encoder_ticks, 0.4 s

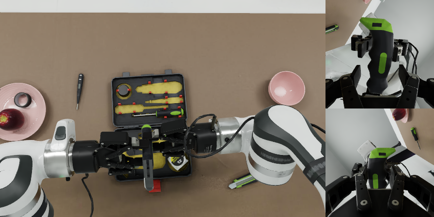R joints 2 6 19 -128 101 103 -15, 456 30 257, -7 100 0, -50 -3 -87, 49. L joints -23 -10 1 -141 -102 107 7, 431 30 278, 5 -100 -4, 57 0 82, 68. Camera 439 7 869, 16 -2 -99, -1 -100 2
2074,2115,2261,588,3195,3225,1873,49,1790,1932,2057,444,884,3267,2130,68

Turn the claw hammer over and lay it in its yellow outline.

2073,2115,2261,588,3195,3225,1873,9,1792,1923,2056,437,884,3266,2129,64
